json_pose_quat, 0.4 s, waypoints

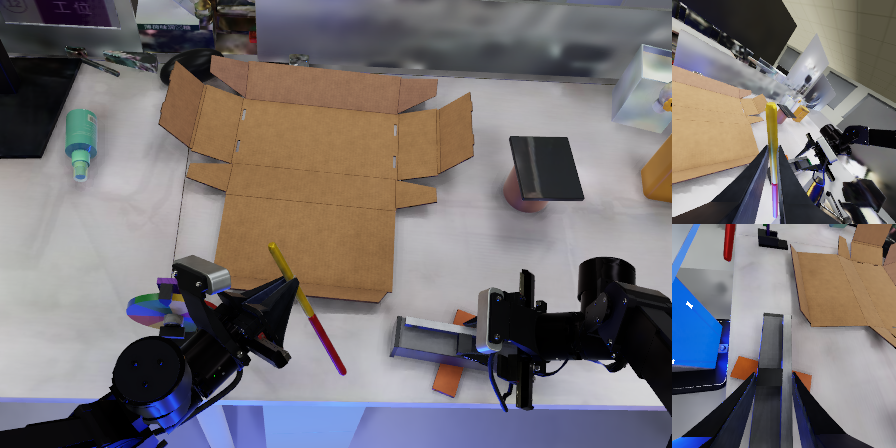R 307 -223 66, 16 72 -68, 99 -7 15, 38. L 297 23 207, 78 -62 0, -51 -64 58, 10. Camera -4 -1 857, 51 -3 -86, 6 -100 7
{"right": {"position": [0.307, -0.223, 0.066], "rotation": [0.217, -0.649, -0.647, -0.336], "gripper": 0.038}, "left": {"position": [0.297, 0.023, 0.207], "rotation": [0.426, 0.705, -0.017, 0.566], "gripper": 0.010}}

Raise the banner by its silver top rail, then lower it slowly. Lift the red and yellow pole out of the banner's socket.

{"right": {"position": [0.302, -0.240, 0.061], "rotation": [0.222, -0.644, -0.659, -0.319], "gripper": 0.000}, "left": {"position": [0.297, 0.023, 0.208], "rotation": [0.426, 0.705, -0.017, 0.567], "gripper": 0.000}}
